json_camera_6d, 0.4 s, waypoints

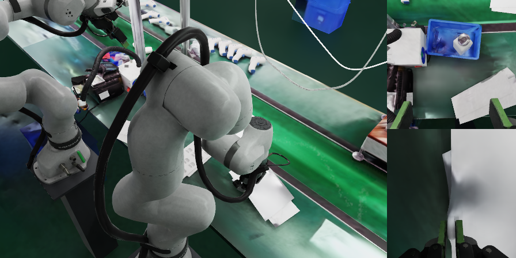R 197 225 1163, 1 71 70, 86 -36 35, 9. L -291 -346 1265, 32 42 85, 69 51 -51, 86. Camera 1040, 1 -71 -71
{"right": {"position": [0.197, 0.225, 1.163], "rotation": [-0.502, -0.605, 0.619, 0.865, -0.355, 0.354], "gripper": 0.009}, "left": {"position": [-0.291, -0.346, 1.265], "rotation": [0.649, -0.751, 0.122, 0.688, 0.512, -0.514], "gripper": 0.086}}

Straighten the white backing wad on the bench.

{"right": {"position": [0.204, 0.267, 1.174], "rotation": [-0.694, -0.508, 0.509, 0.720, -0.480, 0.502], "gripper": 0.000}, "left": {"position": [-0.291, -0.346, 1.265], "rotation": [0.649, -0.751, 0.122, 0.688, 0.512, -0.515], "gripper": 0.086}}
